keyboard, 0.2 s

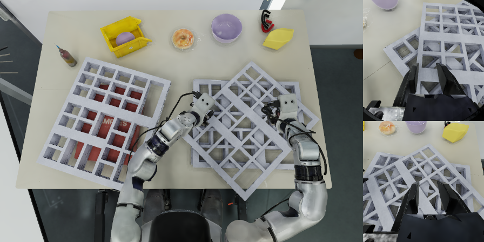R 301 730 246, -14 65 75, 98 1 17, 34. L 94 792 262, 55 64 53, 71 -4 -70, 34. Camera 880, -1 97 26, 100 1 0

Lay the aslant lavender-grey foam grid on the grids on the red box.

R> d8 r6 w1 e2 L> d12 f8 s5
